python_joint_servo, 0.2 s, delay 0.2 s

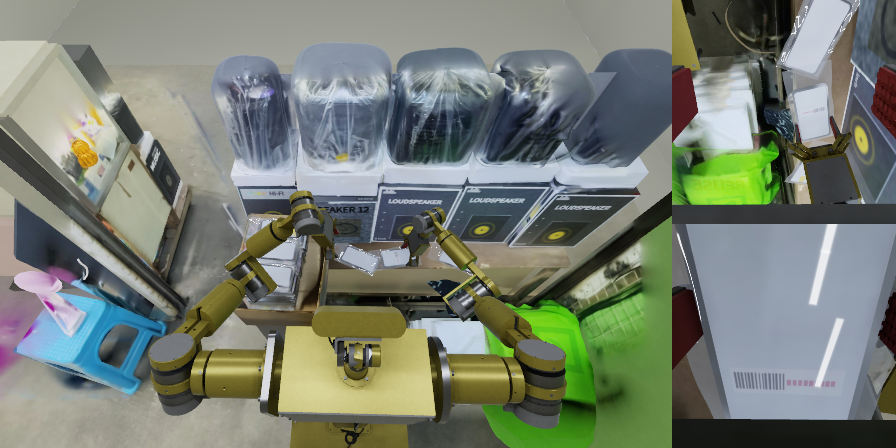R joints -49 94 -128 51 30 -80 -68, 576 -241 47, 3 18 -98, -99 -15 -5, 78. L joints -145 -104 142 -93 -41 114 -163, 464 59 350, 13 -24 -96, 99 -2 14, 81. Camera -128 23 1432, 53 3 -85, 2 -100 -2
right.servo_j([-0.848, 1.638, -2.242, 0.885, 0.527, -1.404, -1.182])
right.gripper.move(0.078)
left.servo_j([-2.525, -1.824, 2.476, -1.616, -0.714, 1.998, -2.843])
left.gripper.move(0.081)

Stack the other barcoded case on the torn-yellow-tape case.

right.gripper.move(0.064)
left.servo_j([-2.492, -1.883, 2.494, -1.672, -0.678, 2.028, -2.889])
left.gripper.move(0.083)
